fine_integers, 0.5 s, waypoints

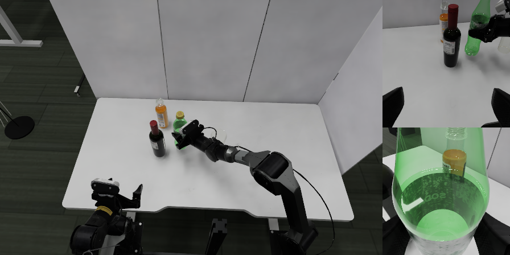R 407 130 139, 62 69 -37, 74 -67 0, 60. L 109 279 249, 85 -13 -52, -15 -99 1, 99. Camera -179 37 1024, 56 4 -82, 6 -100 -1
40744,12977,13916,-20781,-9254,-14150,6027,10857,27940,24865,26648,-1891,15002,9940

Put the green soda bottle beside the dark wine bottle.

40245,13388,11963,-20857,-9382,-13972,4123,10863,27926,24871,26640,-1889,15000,9940
